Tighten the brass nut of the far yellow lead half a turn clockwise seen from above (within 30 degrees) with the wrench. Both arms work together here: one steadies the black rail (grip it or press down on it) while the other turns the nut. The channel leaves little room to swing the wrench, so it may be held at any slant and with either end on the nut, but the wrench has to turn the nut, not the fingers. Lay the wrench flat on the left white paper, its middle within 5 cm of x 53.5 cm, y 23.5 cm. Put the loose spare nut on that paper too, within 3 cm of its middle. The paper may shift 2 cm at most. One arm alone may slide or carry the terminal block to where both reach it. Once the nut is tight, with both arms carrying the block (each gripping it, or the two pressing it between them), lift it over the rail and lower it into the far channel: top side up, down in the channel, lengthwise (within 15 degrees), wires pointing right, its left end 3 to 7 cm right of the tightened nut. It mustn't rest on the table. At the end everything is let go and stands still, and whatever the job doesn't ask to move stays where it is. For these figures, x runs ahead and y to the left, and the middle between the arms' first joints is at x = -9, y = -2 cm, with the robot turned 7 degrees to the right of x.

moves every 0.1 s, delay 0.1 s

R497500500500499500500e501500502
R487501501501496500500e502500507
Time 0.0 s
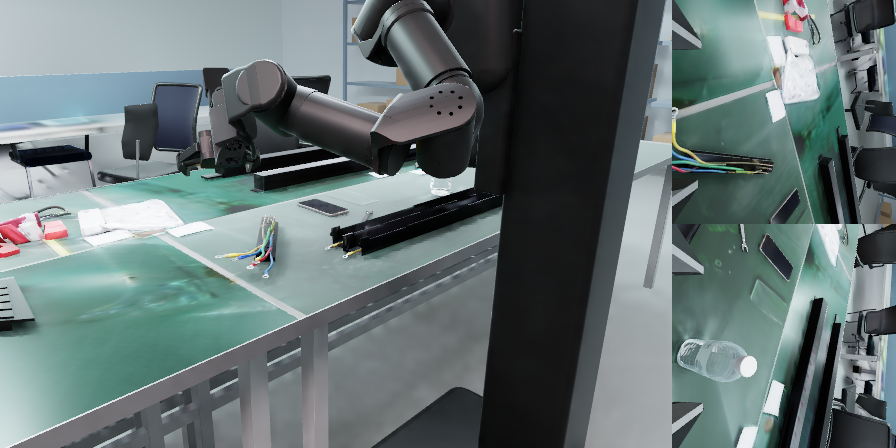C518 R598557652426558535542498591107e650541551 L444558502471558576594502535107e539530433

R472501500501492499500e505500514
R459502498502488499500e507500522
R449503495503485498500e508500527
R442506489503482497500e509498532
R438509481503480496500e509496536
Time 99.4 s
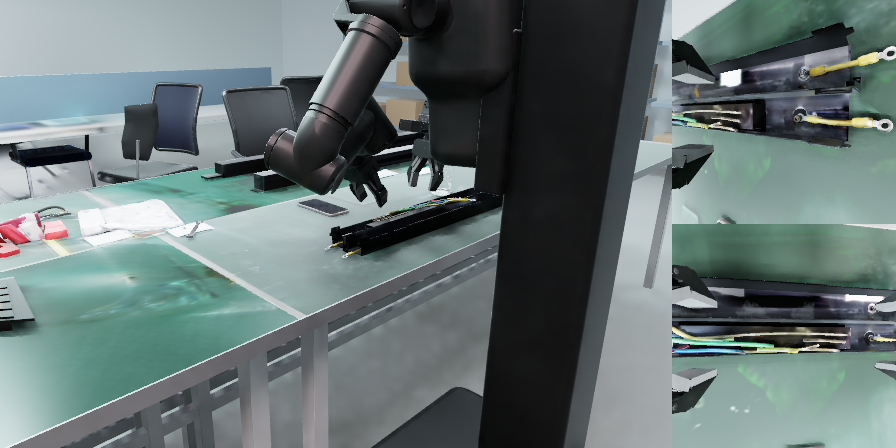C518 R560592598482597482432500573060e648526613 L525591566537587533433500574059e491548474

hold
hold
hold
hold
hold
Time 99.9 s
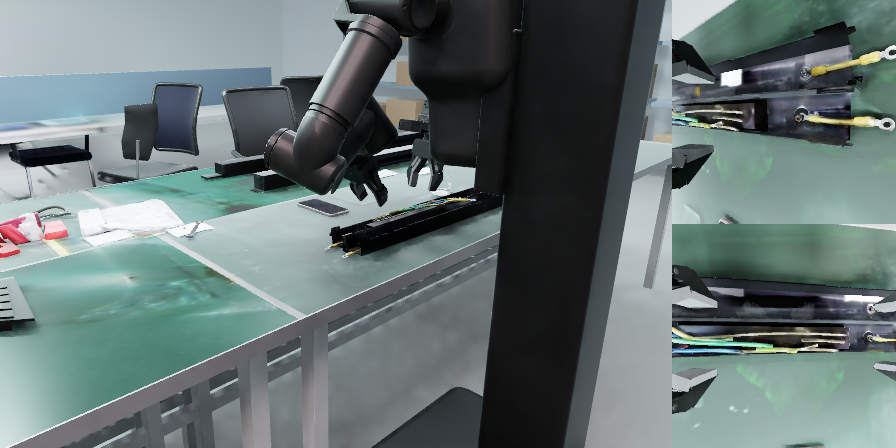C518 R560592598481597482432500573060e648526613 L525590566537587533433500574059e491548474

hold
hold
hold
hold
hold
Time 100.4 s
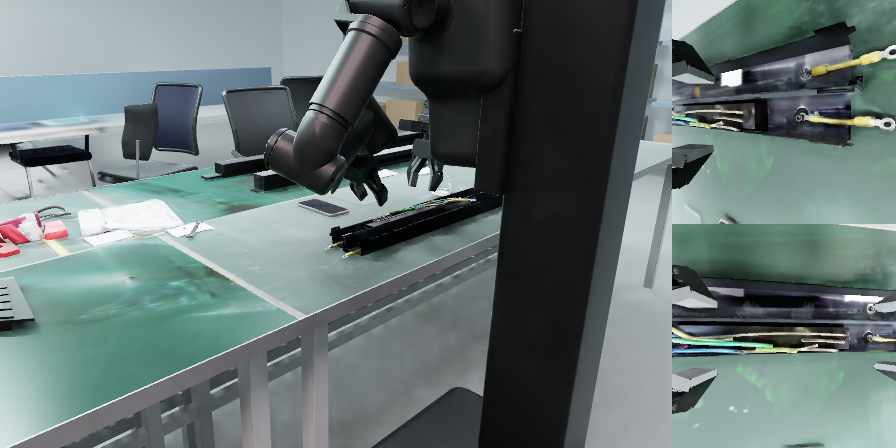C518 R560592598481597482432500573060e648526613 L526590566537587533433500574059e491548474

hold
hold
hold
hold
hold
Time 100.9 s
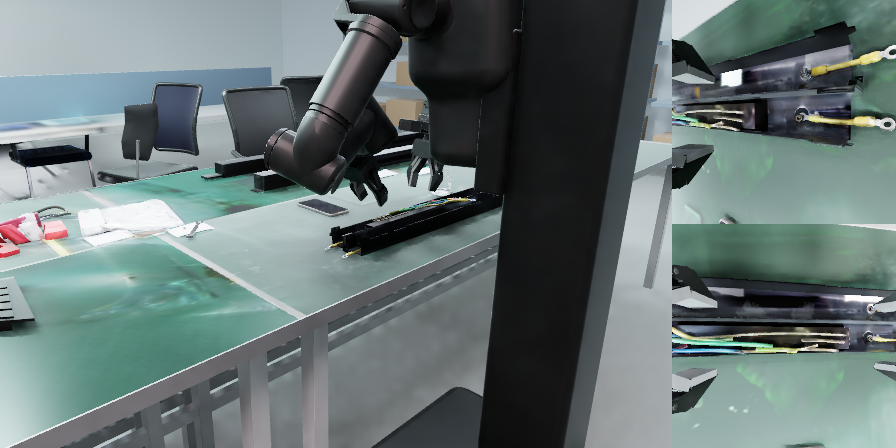C518 R560592598481597482432500573060e648526613 L526590566537587533433500574059e491548474

done
